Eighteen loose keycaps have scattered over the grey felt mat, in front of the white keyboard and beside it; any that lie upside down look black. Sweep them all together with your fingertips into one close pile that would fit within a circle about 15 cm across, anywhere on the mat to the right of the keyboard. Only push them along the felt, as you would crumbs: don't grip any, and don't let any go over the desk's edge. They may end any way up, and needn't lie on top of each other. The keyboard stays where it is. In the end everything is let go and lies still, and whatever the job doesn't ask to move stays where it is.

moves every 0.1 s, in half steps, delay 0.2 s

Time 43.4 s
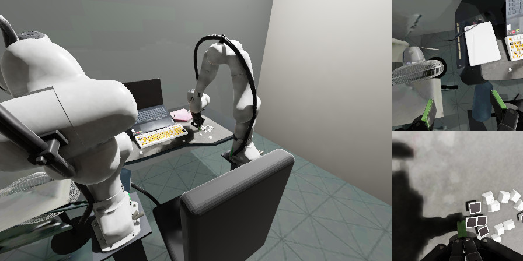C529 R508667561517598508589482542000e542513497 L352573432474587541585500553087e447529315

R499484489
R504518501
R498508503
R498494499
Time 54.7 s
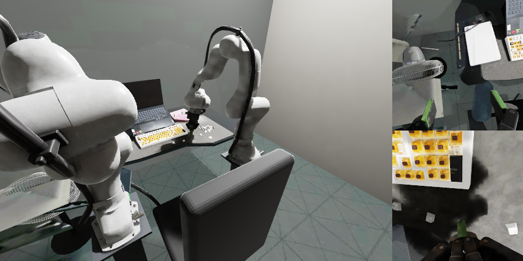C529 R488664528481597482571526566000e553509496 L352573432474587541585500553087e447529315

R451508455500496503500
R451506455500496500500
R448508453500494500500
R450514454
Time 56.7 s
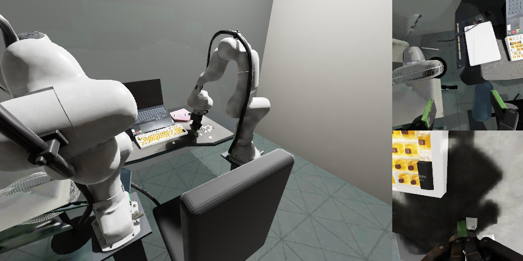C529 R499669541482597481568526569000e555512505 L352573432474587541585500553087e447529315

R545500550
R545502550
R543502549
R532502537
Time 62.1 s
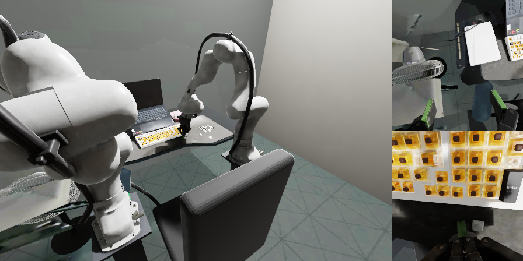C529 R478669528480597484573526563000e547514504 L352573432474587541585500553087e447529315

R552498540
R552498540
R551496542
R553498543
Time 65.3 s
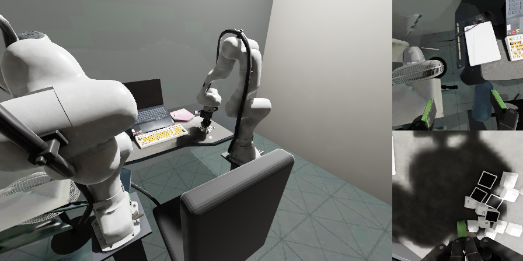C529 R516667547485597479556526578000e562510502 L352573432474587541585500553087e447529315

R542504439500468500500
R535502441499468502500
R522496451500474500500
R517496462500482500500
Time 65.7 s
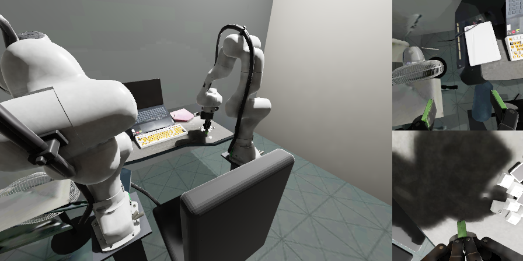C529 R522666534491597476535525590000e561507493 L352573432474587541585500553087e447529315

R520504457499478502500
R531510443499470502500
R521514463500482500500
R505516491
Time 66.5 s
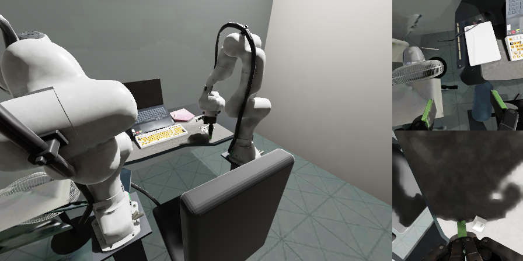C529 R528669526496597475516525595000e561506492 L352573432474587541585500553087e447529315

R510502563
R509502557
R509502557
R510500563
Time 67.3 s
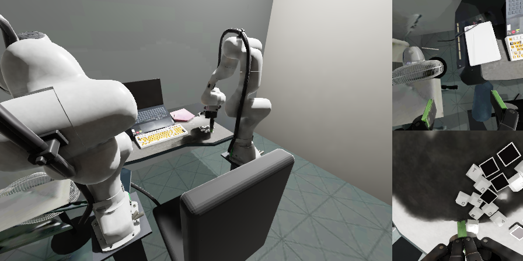C529 R532669551496597475516526595000e565510504 L352573432474587541585500553087e447529315

R500462510
R499426489
R498436483
R499478489
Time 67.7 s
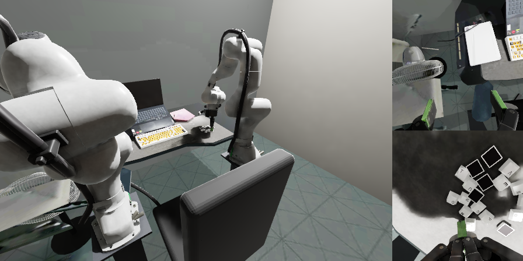C529 R532660552496597475516525595000e565509502 L352573432474587541585500553087e447529315

R498516499
R498510503
R500492500
R501494496
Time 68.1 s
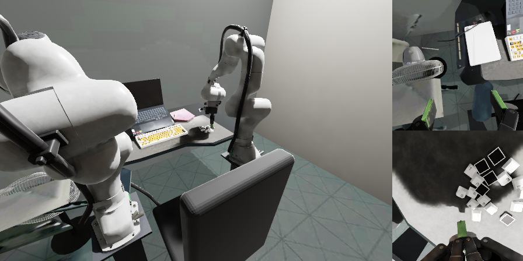C529 R532660552496597475516526595000e565507497 L352573432474587541585500553087e447529315

hold
hold
hold
hold
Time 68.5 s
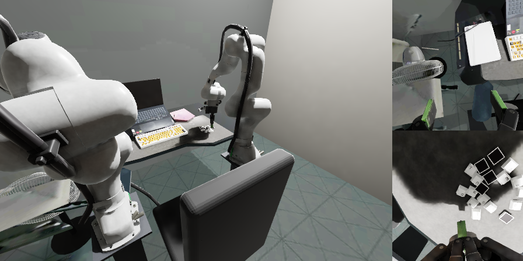C529 R532659551496597475516526595000e565507496 L352573432474587541585500553087e447529315

hold
R505464519506500499540
R513430538514500498540
R521404544515500497540
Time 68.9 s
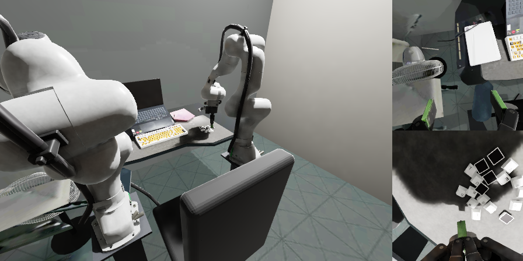C529 R532658553496597476516524596003e565506492 L352573432474587541585500553087e447529315

R522412534514500495540
R519420540515500497540
R520418543515500497540
R514450521507498498540
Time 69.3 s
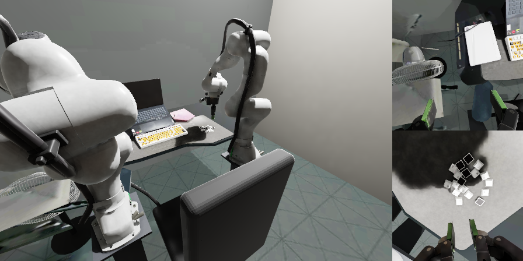C529 R536639563497599489517512598037e566503480 L352573432474587541585500553087e447529315

R506486502501498498540
R502510497498500499533
R502502501501500498525
R501498498501500498516
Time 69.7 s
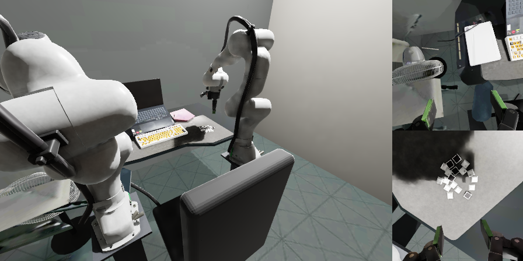C529 R537633565498600492516508598071e566503474 L352573432474587541585500553087e447529315

R501498498500500500508
hold
hold
hold
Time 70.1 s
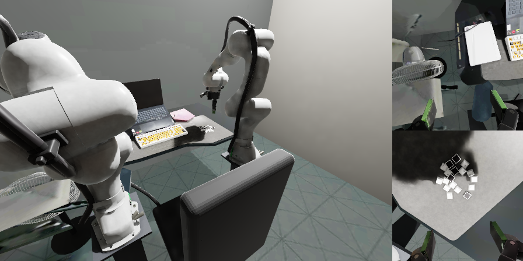C529 R537633565498600492516508598088e566503474 L352573432474587541585500553087e447529315

hold
hold
hold
hold
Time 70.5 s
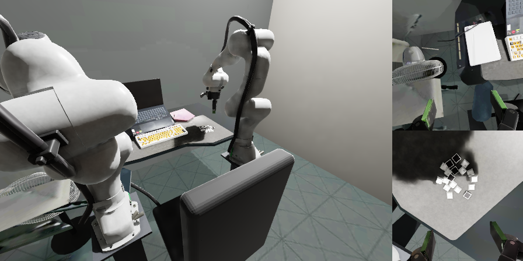C529 R537633565498600492516508598088e566503474 L352573432474587541585500553087e447529315

hold
hold
hold
hold
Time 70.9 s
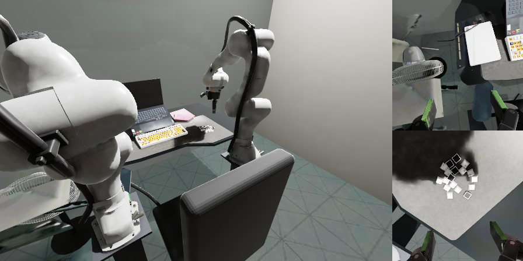C529 R537633565498600492516508598088e566503474 L352573432474587541585500553087e447529315

hold
hold
hold
hold
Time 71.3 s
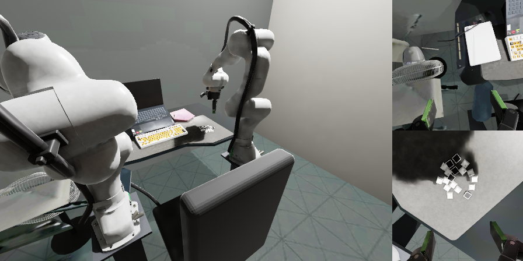C529 R537633565498600492516508598088e566503474 L352573432474587541585500553087e447529315

done
